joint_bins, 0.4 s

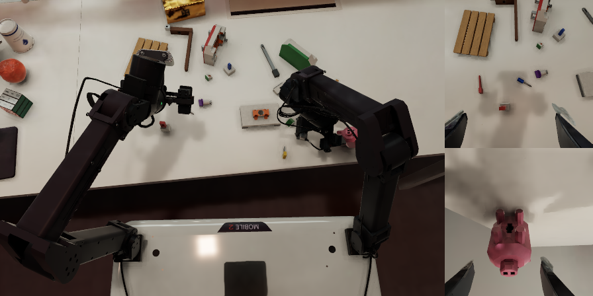R joints 25 117 82 -84 37 -44, 292 -285 71, -13 -71 -69, 98 -19 1, 61. L joints -24 76 74 -49 -10 -11, 342 191 217, 59 -9 -80, -14 -99 0, 88. Camera -36 55 902, 33 0 -95, -3 -100 -1

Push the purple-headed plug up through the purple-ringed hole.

128 128 128 128 128 128 179 134 141 131 130 150 162 110
